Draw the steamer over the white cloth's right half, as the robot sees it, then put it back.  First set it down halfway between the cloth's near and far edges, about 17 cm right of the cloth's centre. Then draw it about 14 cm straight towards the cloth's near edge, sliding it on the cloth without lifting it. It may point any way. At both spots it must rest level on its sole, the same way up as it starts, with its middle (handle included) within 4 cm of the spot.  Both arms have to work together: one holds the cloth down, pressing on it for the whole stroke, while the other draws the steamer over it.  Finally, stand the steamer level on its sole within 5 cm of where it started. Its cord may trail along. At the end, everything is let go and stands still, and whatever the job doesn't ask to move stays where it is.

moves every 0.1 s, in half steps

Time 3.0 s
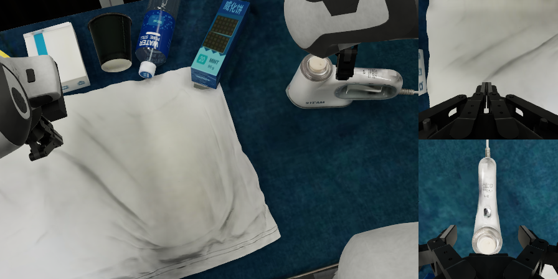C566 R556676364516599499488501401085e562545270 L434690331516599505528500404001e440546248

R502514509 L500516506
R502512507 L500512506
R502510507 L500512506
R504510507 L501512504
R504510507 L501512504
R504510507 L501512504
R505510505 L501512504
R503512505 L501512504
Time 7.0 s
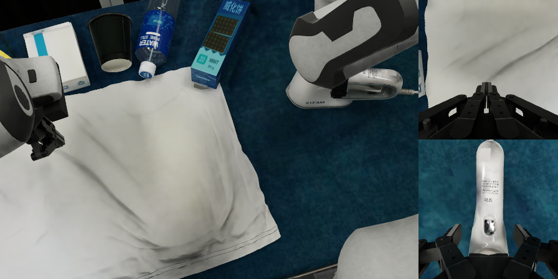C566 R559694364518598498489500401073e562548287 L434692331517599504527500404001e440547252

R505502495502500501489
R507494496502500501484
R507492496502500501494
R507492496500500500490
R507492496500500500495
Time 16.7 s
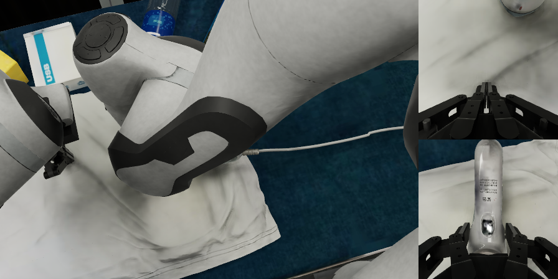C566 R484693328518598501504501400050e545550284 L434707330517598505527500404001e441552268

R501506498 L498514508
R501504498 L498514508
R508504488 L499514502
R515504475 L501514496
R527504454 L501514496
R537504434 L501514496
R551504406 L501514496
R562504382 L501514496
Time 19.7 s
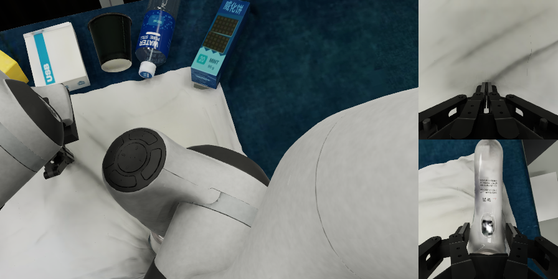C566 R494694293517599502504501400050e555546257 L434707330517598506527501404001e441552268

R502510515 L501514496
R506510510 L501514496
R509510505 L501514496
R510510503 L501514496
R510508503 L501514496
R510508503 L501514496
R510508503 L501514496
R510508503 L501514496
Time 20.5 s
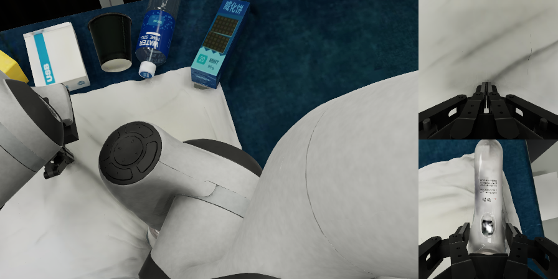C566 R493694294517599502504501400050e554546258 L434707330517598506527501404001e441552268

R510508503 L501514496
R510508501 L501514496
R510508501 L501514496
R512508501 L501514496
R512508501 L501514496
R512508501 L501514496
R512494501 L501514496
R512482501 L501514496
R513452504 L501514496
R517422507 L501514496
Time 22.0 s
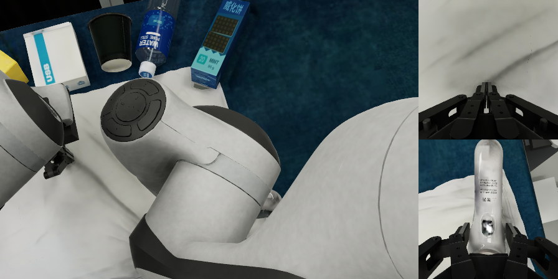C566 R498683301520598501501501400050e562546250 L434707330517598506527501404001e440552268

R565460543498500506490 L499454496
R575470552 L500434494
R563474541 L502436492
R564476545499500502490 L499420487
R565476551 L495408482
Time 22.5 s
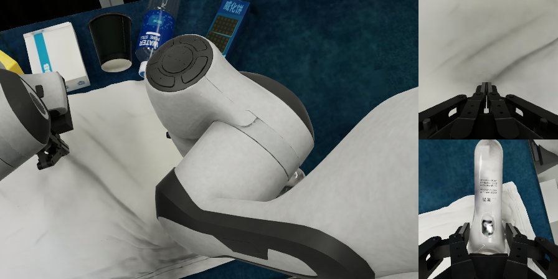C566 R508681311519598499498499400050e565547247 L433700331517598505526500403001e440549261

R571476559501500502490 L490396476
R560478546 L490412476
R561478548503500503490 L483418472
R563478551 L478428467
R569480559505498504490 L472430465
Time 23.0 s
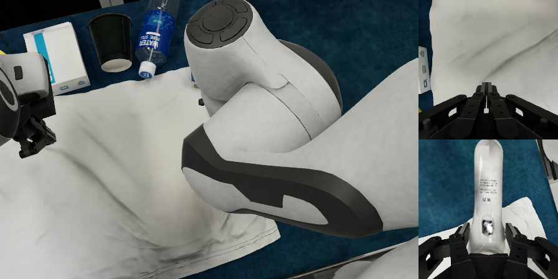C566 R517680320519598498495499400050e564547248 L431688331518598505525501403001e440546248

R554480546 L478444469
R557482547503498503490 L483454472
R558482552501498502490 L489462474
R562484559501500502490 L489468472
R547486546 L491474475
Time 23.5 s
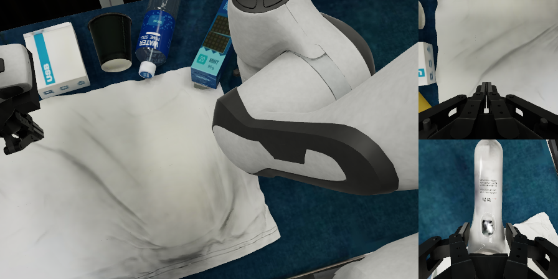C566 R530679332519598499491501400050e563546250 L428681330518598506525501403001e440545241

R546488550 L492478475
R546488557499498504490 L494482476
R552488566 L496484476
R541486555 L496484476
R544488558499498504490 L496484476
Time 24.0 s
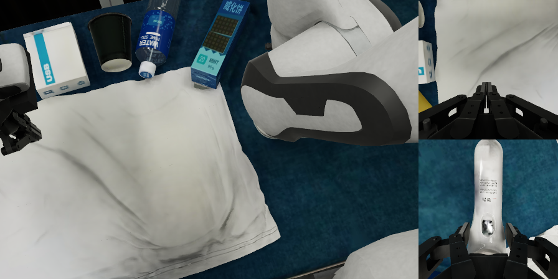C566 R540680341519598499489501401050e562546254 L427681329518598505526500403001e440545240

R545488562 L497484481
R553488569499498502490 L497486482
R541488555 L498490485
R544494558 L499490489
R545500562499494502490 L498492491
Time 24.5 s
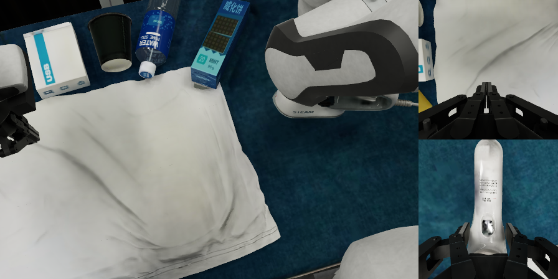C566 R550680352519598498486501401050e561545264 L427680328517598505526500404001e440545237

R550504568499494502490 L498494491
R551522568499494502490 L498494491
R548538565499494502490 L500494492
R531530546498494501490 L500494492
R515530529498492501490 L500494494
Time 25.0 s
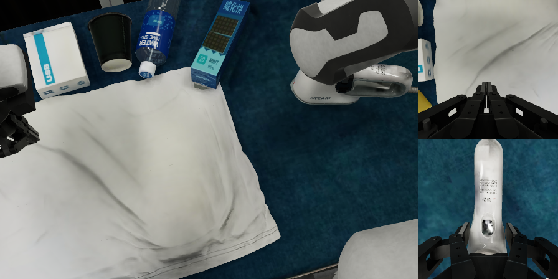C566 R559688361518598497485500401050e562546278 L427680328517598505526500404001e440545237

R503522519499492502490 L500494494
R498506514502492501490 L500494494
R497492512502494501490 L500494494
R499480510 L500494494
R499474510 L500494494
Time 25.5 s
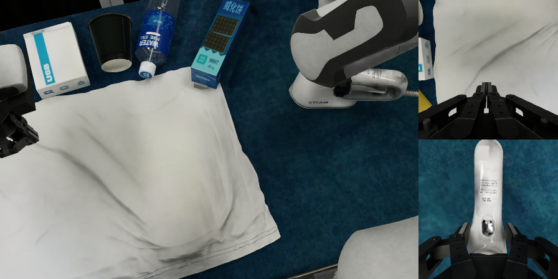C566 R559693362518598496487498401050e562547285 L427679328517598504527500404001e440545237

R500474508 L502496494
R500474508 L501498496
R500474506
R500474506
R500474506
R500474506
R500482506
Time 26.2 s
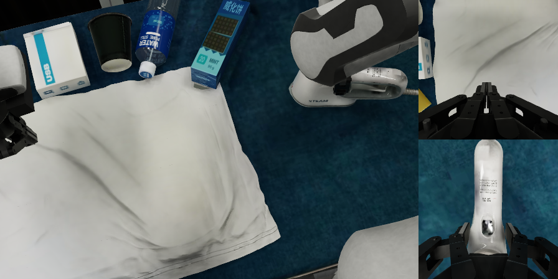C566 R559692363518598497487499401050e562547285 L427679327517598505527500404001e440545235

R501492504
R500500500
R499508498
R499514498
R497518497
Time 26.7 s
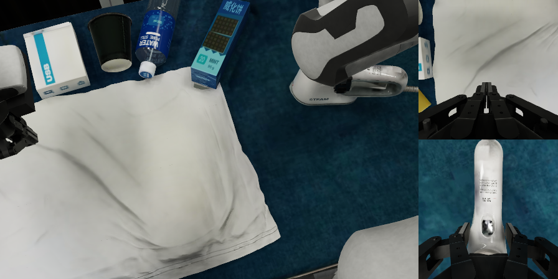C566 R560693364518598497488500401050e562548286 L427679327517598504527500404001e440545235

R497518495
R497516497
R497510497
R499506498
R499504498
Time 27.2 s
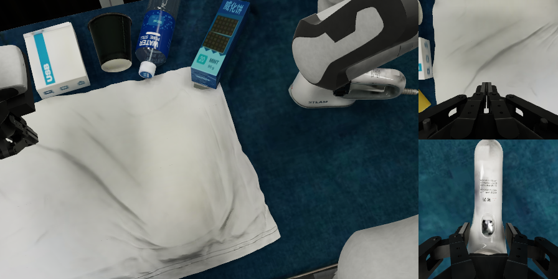C566 R560695364518598497489499401050e562548288 L427679327517598504527500404001e440545235

R499504498
R497504497502502501536
R497504497502502501536
R497504497502500501536
R497504495500500500529
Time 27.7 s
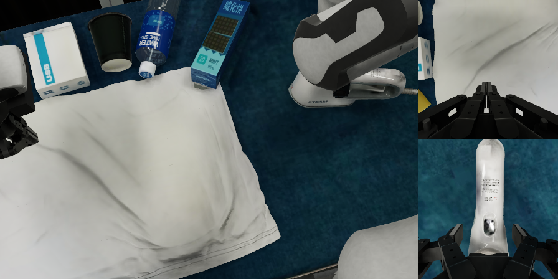C566 R560695364518598499489501401074e562548288 L427679327517598504527500404001e440545235

R498506491498500499517
R498506491
R498506491
R498506491
R499506489
R499506489
R499506489
R499506489
R499506489
R496490491
R493474490
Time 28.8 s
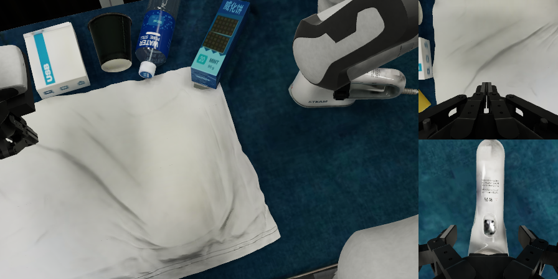C566 R560695364518598498489500401085e562548287 L427679327517598504527500404001e440545235

R487444494
R480418497
R478410498
R476410497
R477422494
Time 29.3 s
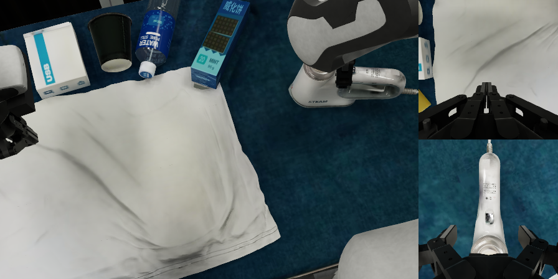C566 R559684365520598498487501401085e562546279 L427679327517598504527500404001e440545235

R477436492
R477448492498498506500
R479458492498498506500
R481468493498496506500
R481472493498496506500
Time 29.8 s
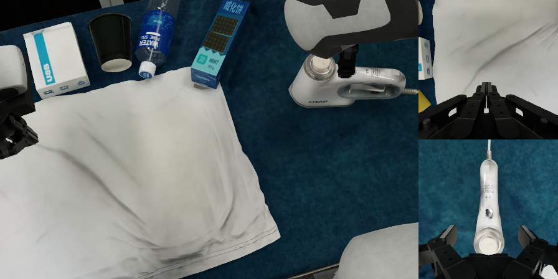C566 R558676365520598499487502401085e562545271 L427679327517598504527500404001e440545235

R481472493496496505500
R479470492496496505500
R479468492498496506500
R479470492498496506500
R481476493498496508500
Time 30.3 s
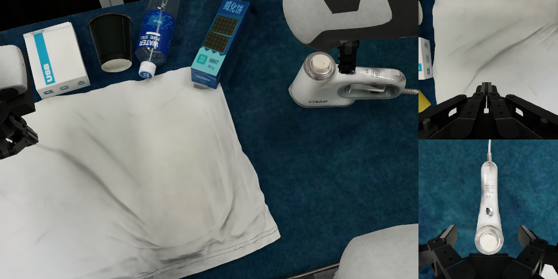C566 R557673365520598499487502401085e562545269 L427679327517598504527500404001e440545235

R482482491498496508500
R484486491496496505500
R484490491496496505500
R484490491496496505500
R483490493498496506500
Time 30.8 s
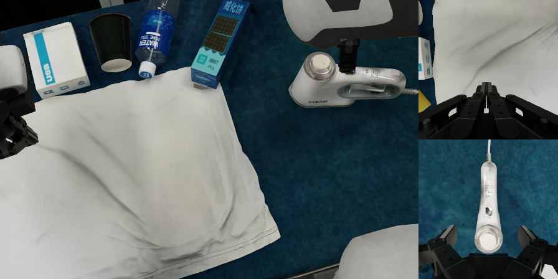C566 R557672365520598499487501401085e562545268 L427679327517598504527500404001e440545235

R483490493498496506500
R483490493498496506500
R483490493498496506500
R483490493498496506500
R485490494
R491492493
R497494495
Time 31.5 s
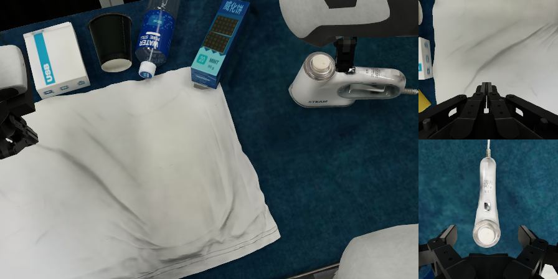C566 R555671364518598499489501401085e562545267 L427679327517598504527500404001e440545235

hold
hold
R501504498
R501504498
R501504498
R501504498
R501504498
R501504498
R501504498
R502504499
R502504499
R502504499
R502504499
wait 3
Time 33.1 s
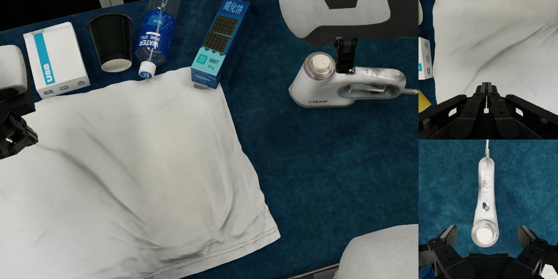C566 R555671364518598498489500401085e562545266 L427679327517598504527500404001e440545235

hold
hold
hold
hold
hold
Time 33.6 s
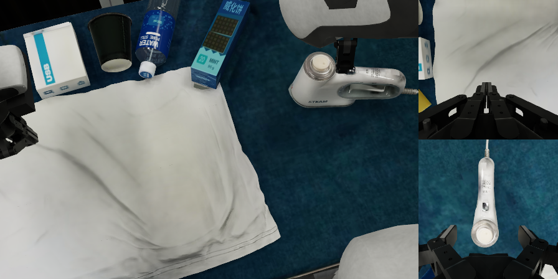C566 R555671363518598498489500401085e562545266 L427679327517598504527500404001e440545235

done
